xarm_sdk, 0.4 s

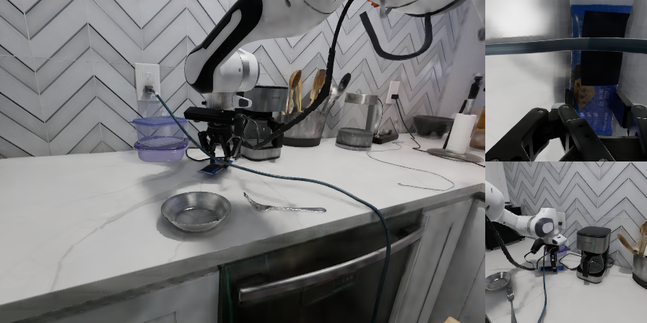R 709 -28 20, 3 -2 -100, 82 58 1, 38. Camera 52 327 269, 79 -53 -31, -54 -84 5
arm.set_servo_cartesian([709.2, -28.1, 19.6, 179.4, 2.1, 125.1])
arm.set_gripper_position(389)

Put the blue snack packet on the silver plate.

arm.set_servo_cartesian([727.2, -71.6, 47.9, 179.9, 8.6, 124.9])
arm.set_gripper_position(0)
